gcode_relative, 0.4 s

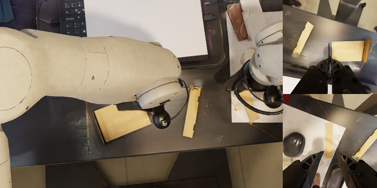R 319 -289 44, -1 -1 -100, -24 97 0, 42. L 300 -50 55, -1 0 -100, -27 96 0, 2. Camera 145 -15 951, 20 -2 -98, -10 -99 0

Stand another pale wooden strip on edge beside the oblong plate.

T1 G91 G1 X0.0 Y-0.4 Z-0.1 A0.0 B0.0 C0.0 S42.4
T2 G91 G1 X0.0 Y0.0 Z0.0 A0.0 B0.0 C0.0 S0.0
